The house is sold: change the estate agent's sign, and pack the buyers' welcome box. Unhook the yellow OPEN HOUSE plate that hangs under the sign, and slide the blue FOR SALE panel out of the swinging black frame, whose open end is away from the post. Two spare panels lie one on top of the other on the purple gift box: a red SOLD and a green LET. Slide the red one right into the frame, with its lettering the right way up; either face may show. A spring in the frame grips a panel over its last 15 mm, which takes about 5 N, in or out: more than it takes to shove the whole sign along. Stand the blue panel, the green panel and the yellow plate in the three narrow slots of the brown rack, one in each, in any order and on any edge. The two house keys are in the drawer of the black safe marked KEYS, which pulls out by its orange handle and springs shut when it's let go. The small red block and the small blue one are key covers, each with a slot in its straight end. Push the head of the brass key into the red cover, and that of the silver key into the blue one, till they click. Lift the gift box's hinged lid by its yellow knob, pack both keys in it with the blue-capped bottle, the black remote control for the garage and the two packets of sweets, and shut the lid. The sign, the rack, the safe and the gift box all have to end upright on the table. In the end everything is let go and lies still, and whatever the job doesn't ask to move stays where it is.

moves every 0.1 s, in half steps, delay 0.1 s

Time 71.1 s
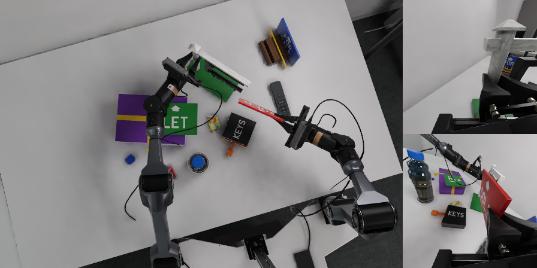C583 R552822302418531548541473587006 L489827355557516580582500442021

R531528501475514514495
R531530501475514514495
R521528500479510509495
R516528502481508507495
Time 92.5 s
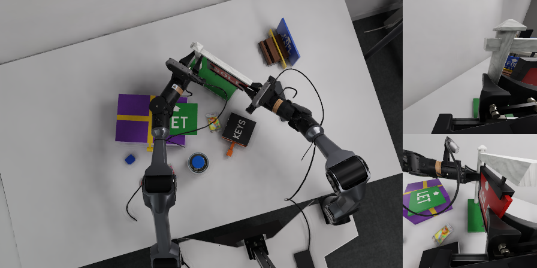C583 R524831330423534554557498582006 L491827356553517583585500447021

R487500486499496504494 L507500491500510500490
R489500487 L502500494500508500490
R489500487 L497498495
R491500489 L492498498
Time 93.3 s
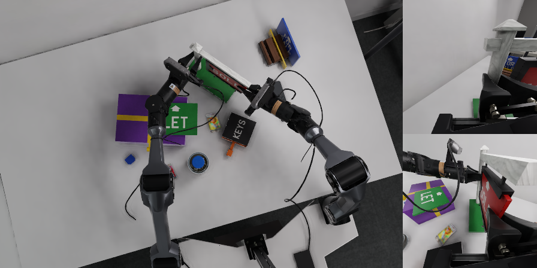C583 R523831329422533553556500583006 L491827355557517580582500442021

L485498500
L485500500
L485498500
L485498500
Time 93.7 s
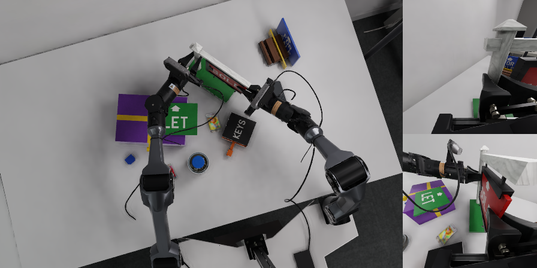C583 R523831329422533553556500583006 L491827355557517580581500442021

L487500501
L489498501
L489500501
L489500501
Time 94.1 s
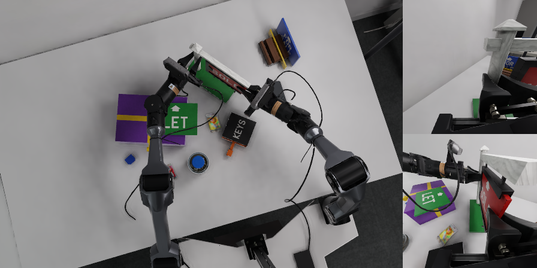C583 R523831328422533553556500583006 L490827355558517580581500441021

L491500502
L491498502
L491500502
L493500502
L495500503
L495500503
L496500501
hold
R500498500502498501521 L498500501500498500520
R500498500502500501521 L498500501500498500520
R500500500501500498514 L495498505500496500513
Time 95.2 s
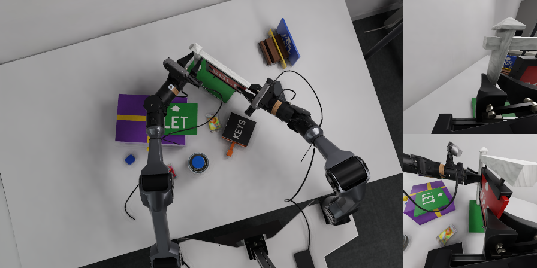C583 R523828329421530554556500583024 L491828354560517578580499439039

R497512495 L491492510502494501500
R498518493497498495500 L491490510502494501500
R498516493497498495500 L491490510502494501500
R498514493 L491490510502494501500
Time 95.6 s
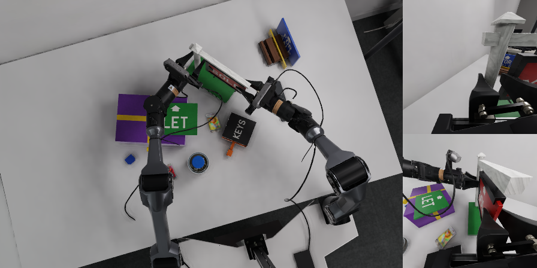C583 R523828330421530554557500582024 L491828354559518579580499440039

R497514495497498495505 L494492507502496501506
R499512496499500498505 L497496503501498498506
R501508498
R500506500
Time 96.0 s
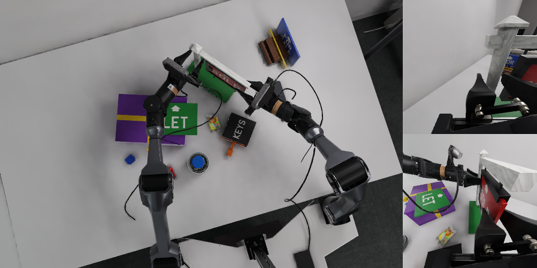C583 R523829329421531553556499583029 L490827355558517580581500441045

R502506501
R502504501
R525496484 L484496477
R547486468 L466492453
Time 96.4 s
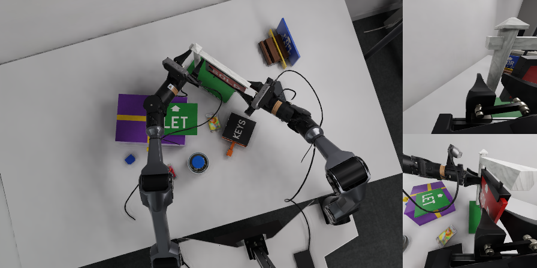C583 R523830328422532553556500583029 L490828354558517580581499442045

R552478465 L465490446
R536484452512490495500 L454490443503492505500
R521500435522484488500 L449496440502486509500
R509504446522484490500 L463500454502488507500
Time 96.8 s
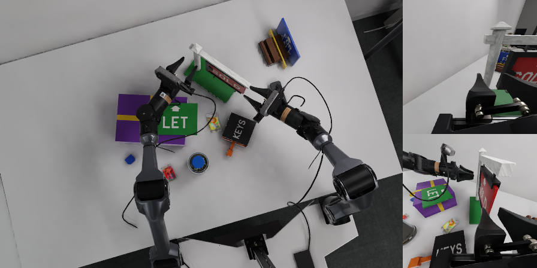C583 R531830320421534552554496584029 L481827345554519582584501445045

R491506458527482487500 L467510464499480510500
R474504468531480486500 L464522467496470515500
R462504473538478484500 L461528462490462520500
R454510479538476482500 L466528459488462521500
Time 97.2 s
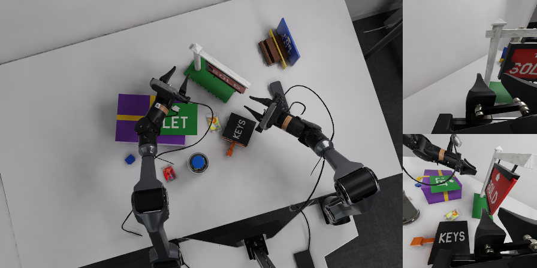C583 R528832314419533548543478587029 L475830339539525589591506459045

R451514484537476481500 L466520451484462520500
R449512488537476481500 L464516442482464520500
R451504490538476484500 L461510433479466517495
R453502491536476483500 L457506425475468516495
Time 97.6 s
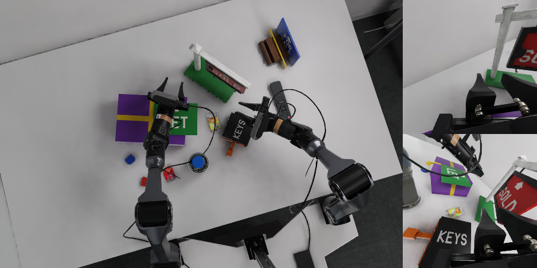C583 R520836310416534543526457586029 L468833331516537592596514478043

R466500495526484489500 L468504443480478511500
R473498494522486490507 L469502439481484507500
R475500493522484490507 L470500431479484507500
R475502493522484488500 L466500422476484506500
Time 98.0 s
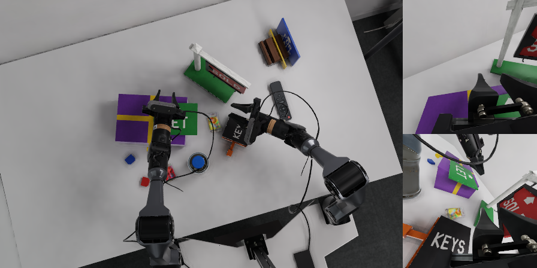C583 R516836309415534540515444581035 L462833321502548588598517488041

R476502489524482488500 L465500417476486504500
R477502485524480488500 L466500415477488500500
R479502486524480488500 L464502413478490498500
R484500491517486490500 L474504438484494499500
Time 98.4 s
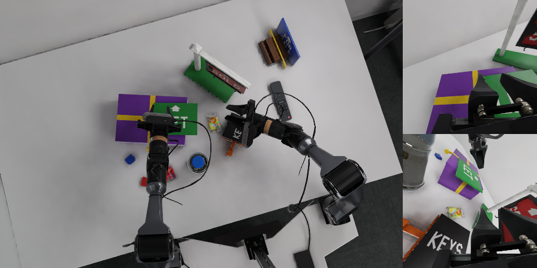C583 R512837306413535535503433574035 L457832308495559581598517494041

R486500490517486492500 L479506436484498498500
R486500490519484491500 L479506427483500493500
R485500487522482488500 L477508414482500491500
R486498490517486492500 L485506437488500492500
